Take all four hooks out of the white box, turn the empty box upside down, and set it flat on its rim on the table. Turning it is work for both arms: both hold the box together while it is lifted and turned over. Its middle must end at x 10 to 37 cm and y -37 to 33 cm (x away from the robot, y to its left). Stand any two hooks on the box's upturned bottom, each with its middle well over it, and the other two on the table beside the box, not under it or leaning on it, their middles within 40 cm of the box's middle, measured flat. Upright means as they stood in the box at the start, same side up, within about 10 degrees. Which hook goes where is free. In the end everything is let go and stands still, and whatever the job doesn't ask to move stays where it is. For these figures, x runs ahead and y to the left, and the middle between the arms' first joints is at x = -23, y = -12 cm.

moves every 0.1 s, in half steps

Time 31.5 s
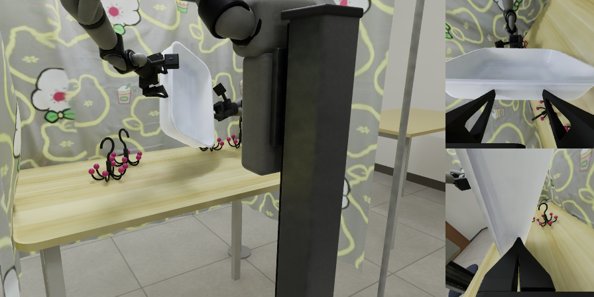C515 R480547582420501440447544572000e567495553 L452517541544550575504582443087e435459426

R464438485499486506500 L533474518522536521500
R466442486500486507500 L533480518523536519500
R468452483501486506500 L536492515521538520500
R469460481503486502500e488490504 L535500512519540519500
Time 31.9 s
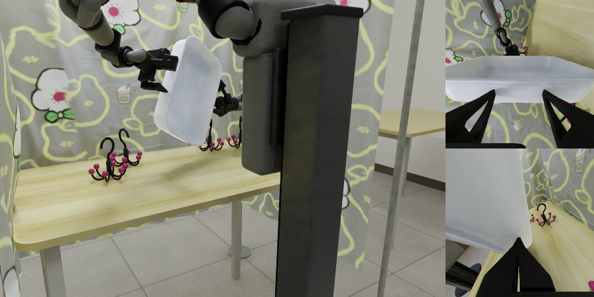C515 R481544586420505440449547572000e567492554 L455514543553549569475587458087e433463431

R470470479504484500500 L535512508517540518500
R472474480504486500500 L538518507516540517500
R474484477506484499500 L543528503512540519500
R474486477508484498500 L540532504513540520500
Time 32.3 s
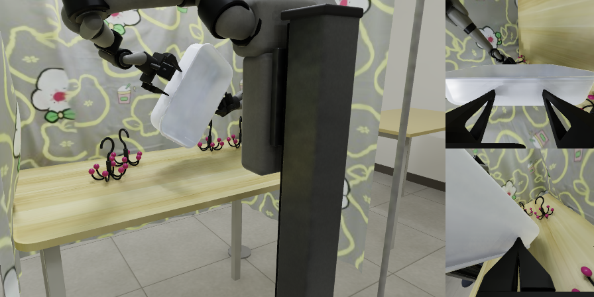C515 R483547588422514439452549573000e566491554 L459518543561554558449583477087e430470437

R475494475510482499500 L542540500512538522500
R476502474510482499500 L543544498511536523500
R477508469511480497500 L548550494510532525500
R477510469513480498500 L547554496511530528500
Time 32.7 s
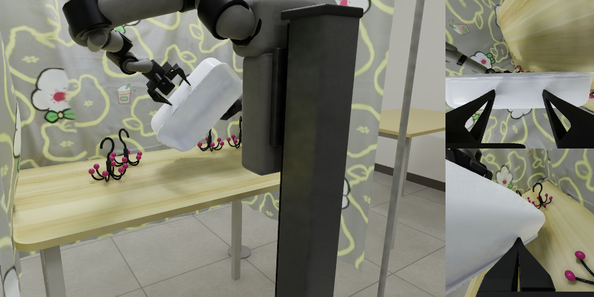C515 R487554588426526438454548574000e563491554 L464528541561564546429570496087e430477441

R478516467513478498500 L553564495512526531500
R477524465515478498500 L553566495511522532500
R477530460515478498500e483514497 L556574492511514535500
R479536459515476498500 L553576498515510537500
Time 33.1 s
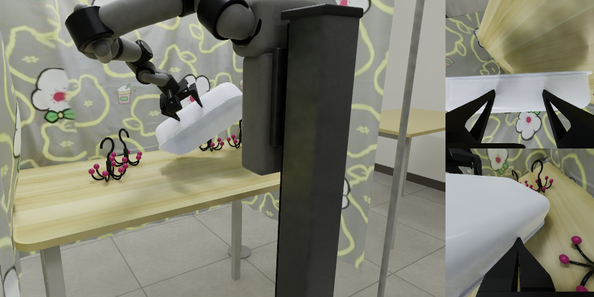C515 R490562589433540438454544577000e561491554 L472541537551576539415552509087e430483442

R480544452513476498500 L549580500517502537500
R479554447512476496500 L547582503518498535500
R482556445511476497500 L542574512520494533500
R482558445508476498500 L537568516520492529500
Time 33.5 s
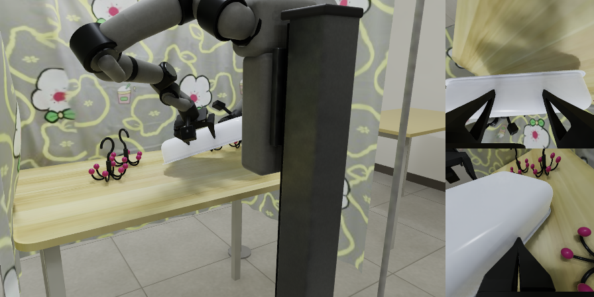C515 R493574587441553439451537579000e558494553 L482565530528587541404524514087e433493440

R488554448507480497500 L536552522520490524500
R489552446507480497500e489524491 L534544521521488520500e515538507
R493548451507482497500 L530532523521490515500e513526510
R492546455503484499500 L524528526519490512500
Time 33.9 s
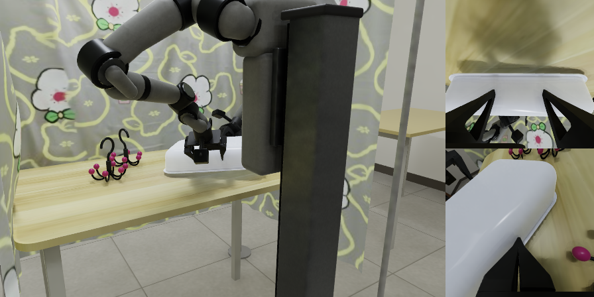C515 R495583585447560440449533579000e557497552 L487580527512588547401508510088e436500440

R488532462502486501500 L517512529516492508500
R488524462500488500500 L515506526513494506500
R489516465499490502500 L510488530513496501500e501498514
R487510468496490502500 L508478533513496498500e498490515
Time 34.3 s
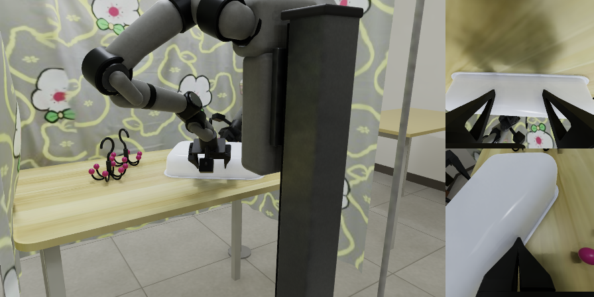C515 R495586584448562441448531579000e556498552 L489584526507587549400503508088e437503440

R487508468496490502500 L503474533511498497500
R487508468496490502500 L503474533511498497500
R487508468496490502500 L503474533511498497500
R487508468496490502500 L503474533511498497500
R487508468494490501500 L503474533511498497500
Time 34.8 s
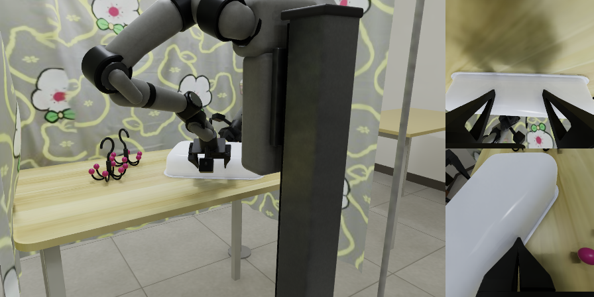C515 R495586584448562441447531579000e555499552 L489584526506587549400503508088e437503441

R487508468494492501500 L504476531511498497500
R487508468496492502500 L504476531511498497500
R489508468497490501500 L506474532511498497500
R489508468496490500500 L506474532511498497500
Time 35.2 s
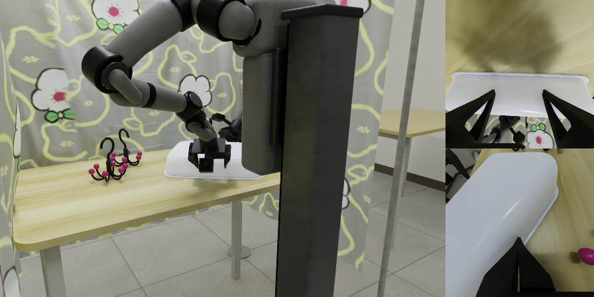C515 R495586584448563441447531579000e555498552 L489584526506587549400503508088e437503441

R489508468494492501500 L506474532511498497500
R487508468494492501500 L503474533511498497500
R488508467494490501500 L505474534511498497500
R492506483499496502500 L507488516505500496500
R496504500502500501500 L511502497500500496500
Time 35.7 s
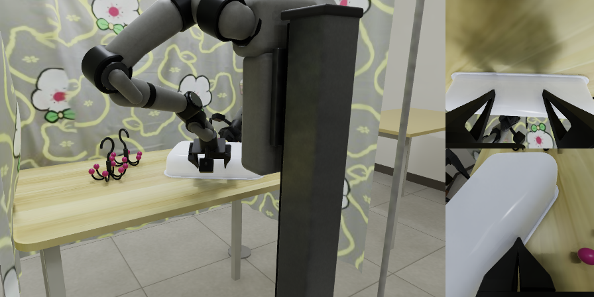C515 R495586584448563442447531579000e555498552 L489584526506587549400503508088e437502441

R499498513 L509496485
R499488525 L507490474499500497500e490464496
R498460515 L503462476e484444499
R496440500 L494436494
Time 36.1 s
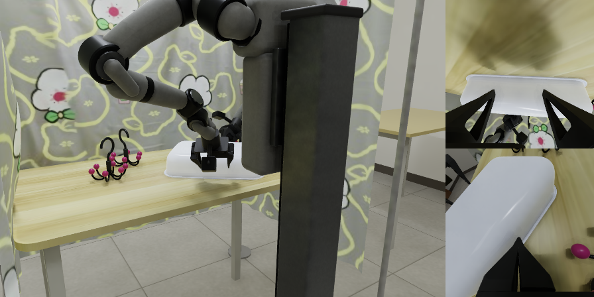C515 R496583585450562439447533578000e554495552 L491580522508588548401505509088e435496440

R492402516515494498540e559416515 L449422513499494502464
R491368541529490495540e573392522 L421432503491492499464
R497370550539484486540 L380450504487490502477e487400490
R498388546542480481522 L376460503486490501500e493408496
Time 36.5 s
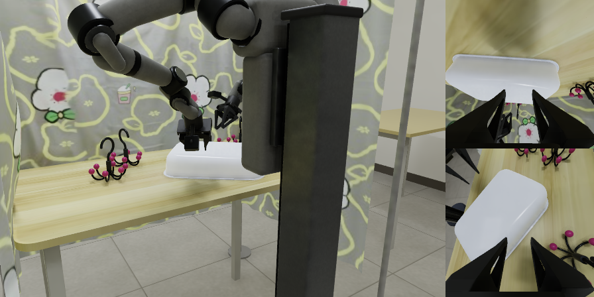C515 R495562590460575447441523578046e561478554 L475568524505590543400504503049e432481439

R489406540544474482509 L365466506486488501500
R481416538544472482500 L369466504487486499500
R479436541544474482500 L371468503487486499500
R476450539541474483500 L375468501485488498500
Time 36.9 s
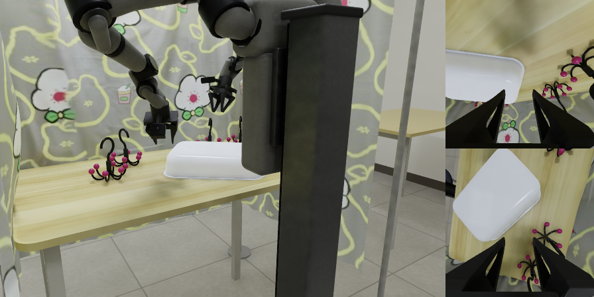C515 R492548597479592466430510571051e558464552 L447563525501594533400503494050e432472439

R475468541541474483500 L375464508487488499500
R477482545542474481500 L380466508487488499500
R477494545542472481500 L392468511486490496500
R473498540542472481500 L389470512488490497500
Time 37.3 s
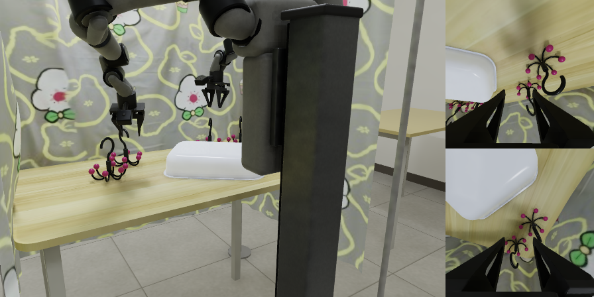C515 R489546607497600492420502560051e549461550 L421557525497597523401500485050e431470444

R474504535539472482500 L406474512490492496500
R475506536539472482500 L423478511493492496500
R481510535539472482500 L450486509493496496500
R479512530539474482500 L463488510495496497500
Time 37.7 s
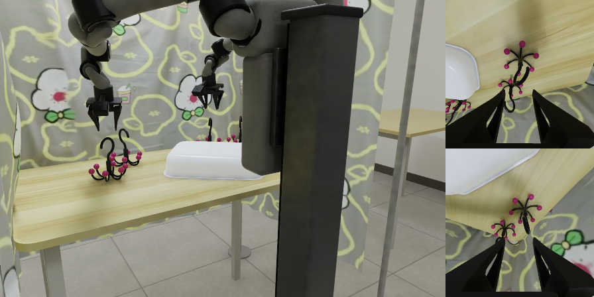C515 R486549614509598520410500544051e541462547 L404553526496599516402499480050e430472451

R482510526534478486500 L488492509
R482506522528482489500 L500494507
R487504518522486490500 L508498502
R492506514517488492500 L508498502
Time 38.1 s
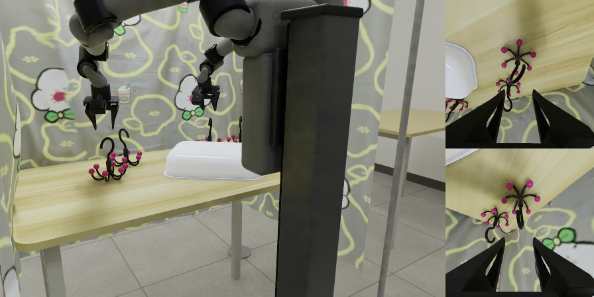C515 R484551618514591538406500534051e537463546 L402553527496599515402499479050e431473453

R494504506509492496500 L505498503
R498502503 L507498504
L505498503
hold
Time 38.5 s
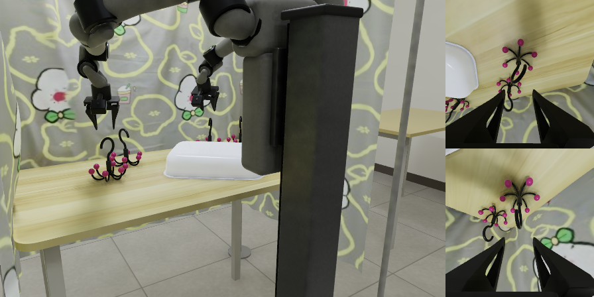C515 R483551618514590541405501532051e536464545 L403552527496599516402500479050e431473453

hold
R501534503 L503532495
R505568503 L505564491
R505582496 L502574492
R499568490 L505572491
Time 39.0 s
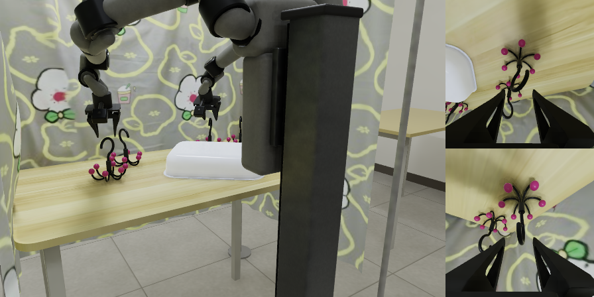C515 R485563619515590541405501532051e534470545 L404560527497599517402501479050e431476453

R493532493499498502460 L500540496500500500460
R492508498499498502460 L500516500502502501460
R496498500500500500463 L497506498501500503463
R497496501500500500484 L496502500502500501484
